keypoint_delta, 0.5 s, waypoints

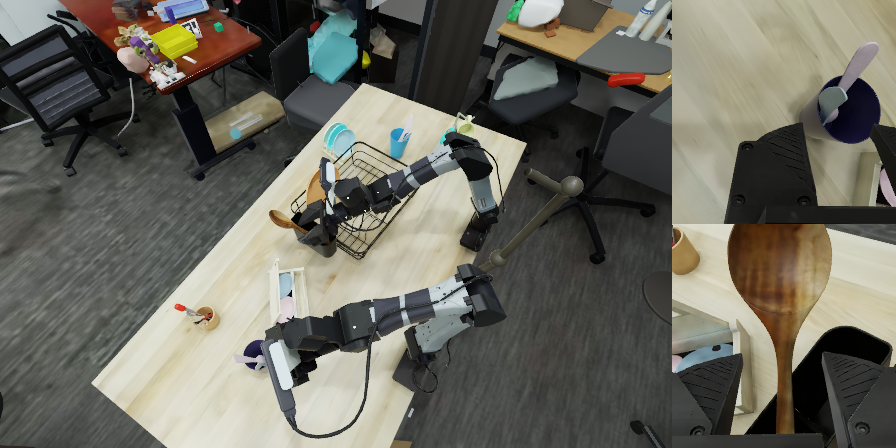R -106 911 573, -88 44 -15, -5 22 97, 60. L -153 876 190, -73 68 -11, -35 -24 91, 51. Camera 1060, 0 84 55, 100 0 0

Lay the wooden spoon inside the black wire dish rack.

R495494502500496495500499504 L500500500502501496498499504
